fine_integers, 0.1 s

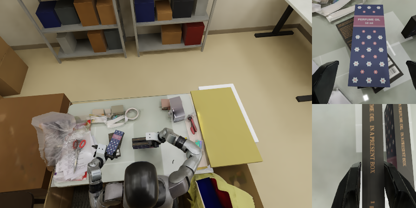R 281 -31 87, -1 56 -83, 100 -1 -2, 23. L 259 222 108, 71 -31 -63, -39 -92 1, 81. Camera -89 -46 1124, 54 -4 -84, -9 -100 -2
28098,-3076,8655,-18933,-18554,-5656,2348,25926,22244,10763,26330,-5365,12510,8140

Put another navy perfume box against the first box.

28838,-2640,8287,-18738,-18676,-5773,1092,25933,22229,10774,26326,-5369,12515,8140
